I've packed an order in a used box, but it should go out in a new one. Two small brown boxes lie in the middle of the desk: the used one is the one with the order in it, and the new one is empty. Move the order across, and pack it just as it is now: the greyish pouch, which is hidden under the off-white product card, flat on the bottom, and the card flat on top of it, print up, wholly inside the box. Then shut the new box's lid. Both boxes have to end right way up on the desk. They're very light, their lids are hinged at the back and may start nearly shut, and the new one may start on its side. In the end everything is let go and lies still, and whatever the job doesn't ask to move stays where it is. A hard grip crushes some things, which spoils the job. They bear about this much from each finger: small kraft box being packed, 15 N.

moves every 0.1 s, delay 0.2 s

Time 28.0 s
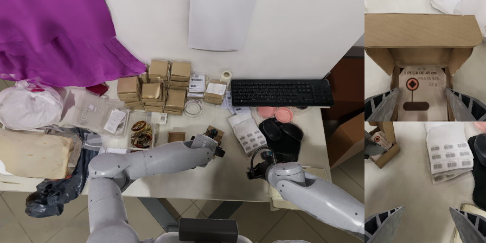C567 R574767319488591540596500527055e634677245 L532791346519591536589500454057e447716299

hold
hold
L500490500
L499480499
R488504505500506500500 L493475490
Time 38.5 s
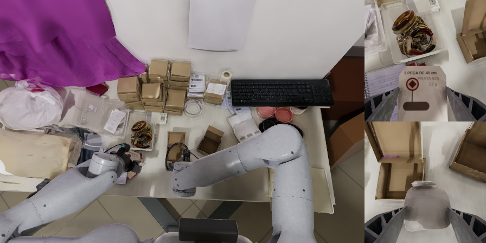C567 R505781326504591541600500491047e570683311 L454768324514591538594500465057e394676249

R478506521
R486510520
R495515514
R501518508
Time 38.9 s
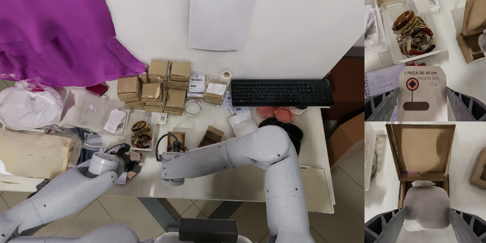C567 R497782334503591541600500492047e564685311 L454768324514591538594500465057e394676249

R501519505
R500515502
R501511501
R500506501500500500511
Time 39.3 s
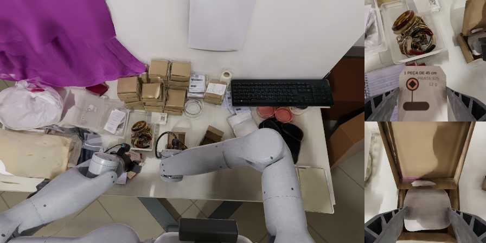C567 R497789337503591541600500491047e562689310 L454768324514591538594500465057e394676249

R500502501500500500511
R500500500500500500507
hold
hold
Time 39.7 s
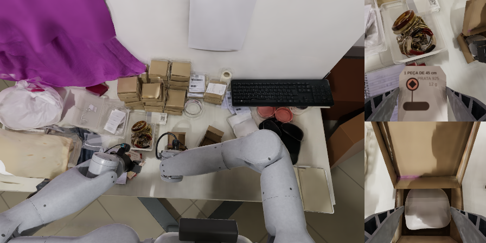C567 R497791337503591541600500491056e561690310 L454768324514591538594500465057e394676249

hold
R500493501
R500486501
R499475496
R500468491
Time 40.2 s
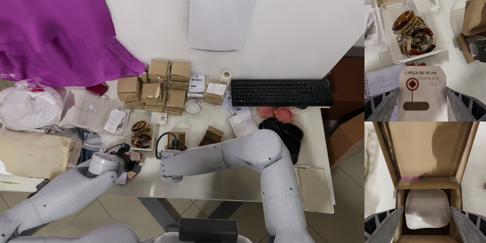C567 R497789337503591541600500491057e562689310 L454768324514591538594500465057e394676249

R499475493
R505477492500499501494
R511473487499498501494
R511473488499498501487
